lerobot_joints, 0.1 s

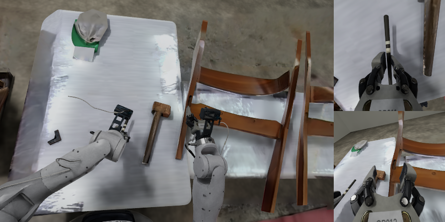R joints -88 -74 96 -120 -66 3 42, 543 -279 204, 99 9 -14, 6 -99 -16, 66. L joints 53 -78 -36 -96 62 35 -79, 475 8 55, 50 -17 -85, -33 -94 0, 11. Camera 148 8 951, 44 -20 -88, -2 -98 21
{"right_j1.pos": -88.4, "right_j2.pos": -74.4, "right_j3.pos": 96.3, "right_j4.pos": -119.7, "right_j5.pos": -66.0, "right_j6.pos": 3.0, "right_j7.pos": 41.9, "right_grip.pos": 53, "left_j1.pos": 52.5, "left_j2.pos": -77.8, "left_j3.pos": -36.4, "left_j4.pos": -96.5, "left_j5.pos": 61.8, "left_j6.pos": 35.4, "left_j7.pos": -78.8, "left_grip.pos": 9}

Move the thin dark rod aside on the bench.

{"right_j1.pos": -91.7, "right_j2.pos": -77.3, "right_j3.pos": 101.0, "right_j4.pos": -119.7, "right_j5.pos": -62.2, "right_j6.pos": 3.1, "right_j7.pos": 36.2, "right_grip.pos": 51, "left_j1.pos": 55.3, "left_j2.pos": -70.4, "left_j3.pos": -34.9, "left_j4.pos": -104.7, "left_j5.pos": 56.8, "left_j6.pos": 32.2, "left_j7.pos": -76.1, "left_grip.pos": 0}
